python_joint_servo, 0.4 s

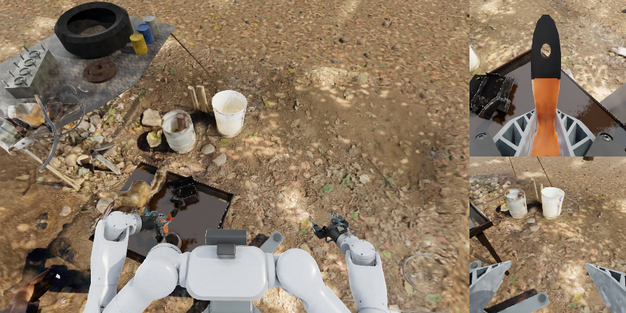R joints 5 50 -32 -120 50 7 33, 247 -406 247, 75 28 -60, 36 -93 1, 82. L joints 141 -48 -136 -124 -13 20 -75, 236 288 233, 34 -59 -74, -87 -49 -1, 18. Camera -89 -24 1336, 52 1 -86, 1 -100 0
right.servo_j([0.080, 0.880, -0.556, -2.100, 0.874, 0.129, 0.580])
right.gripper.move(0.082)
left.servo_j([2.460, -0.841, -2.374, -2.163, -0.221, 0.352, -1.314])
left.gripper.move(0.018)

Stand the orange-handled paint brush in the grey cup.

left.servo_j([2.567, -0.945, -2.421, -2.175, -0.334, 0.206, -1.298])
left.gripper.move(0.000)
